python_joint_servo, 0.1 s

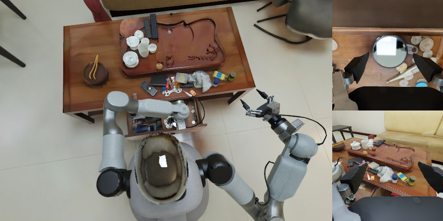R joints -119 54 122 121 64 -35 -57, 297 -443 608, 89 38 -25, 40 -92 2, 92. L joints 156 91 -96 -92 6 8 67, 294 -126 158, 0 0 -100, 1 100 0, 85. Camera 71 -14 1398, 25 -4 -97, -14 -99 0
right.servo_j([-2.081, 0.948, 2.123, 2.120, 1.125, -0.606, -0.998])
right.gripper.move(0.092)
left.servo_j([2.728, 1.597, -1.671, -1.611, 0.113, 0.137, 1.166])
left.gripper.move(0.085)

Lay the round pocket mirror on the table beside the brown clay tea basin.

left.servo_j([2.743, 1.598, -1.674, -1.602, 0.126, 0.134, 1.169])
left.gripper.move(0.058)
